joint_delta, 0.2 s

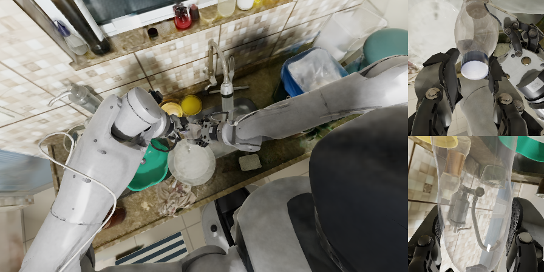R joints 51 -88 -40 -111 -143 -22 -2, 409 141 189, 50 59 -63, -85 45 -25, 67. L joints -49 -35 24 -103 -52 44 -69, 397 172 277, 8 -35 -93, 7 -93 36, 28. Camera 190 179 818, 28 -11 -95, -38 -92 0

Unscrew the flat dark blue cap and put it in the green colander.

R501500500500502500500459 L500502500500499500501472
